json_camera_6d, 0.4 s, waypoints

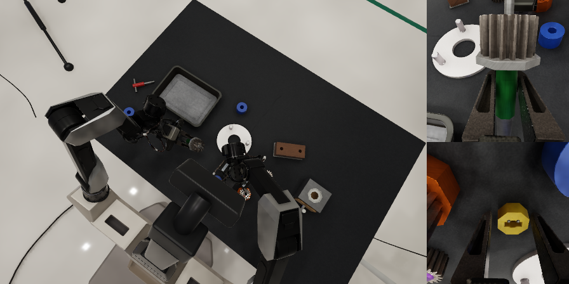R 78 131 834, 0 22 98, -80 -59 13, 39. L -73 5 769, 86 42 28, -43 90 -4, 18. Camera 855, 0 -22 -98
{"right": {"position": [0.078, 0.131, 0.834], "rotation": [-0.605, 0.778, -0.173, -0.797, -0.589, 0.135], "gripper": 0.039}, "left": {"position": [-0.073, 0.005, 0.769], "rotation": [0.267, 0.083, -0.960, -0.426, 0.904, -0.041], "gripper": 0.018}}

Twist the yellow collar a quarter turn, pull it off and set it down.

{"right": {"position": [0.081, 0.134, 0.685], "rotation": [-0.633, 0.746, -0.206, -0.769, -0.637, 0.055], "gripper": 0.040}, "left": {"position": [-0.073, 0.005, 0.769], "rotation": [0.268, 0.083, -0.960, -0.427, 0.904, -0.041], "gripper": 0.000}}
